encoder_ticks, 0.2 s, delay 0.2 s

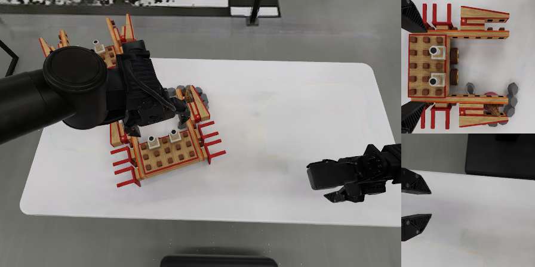R joints -85 -66 104 -137 -7 62 60, 330 -245 119, 0 0 -100, 99 14 0, 34. L joints 78 129 69 -102 170 17 72, 460 195 179, 8 3 -100, 33 -94 0, 103. Camera 213 86 740, 39 1 -92, 2 -100 0
1083,1294,3231,490,1967,2754,2731,34,2934,3518,2837,882,3986,2247,2862,103

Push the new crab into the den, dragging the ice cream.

1083,1294,3231,490,1967,2754,2731,34,2936,3517,2838,880,3987,2248,2863,103
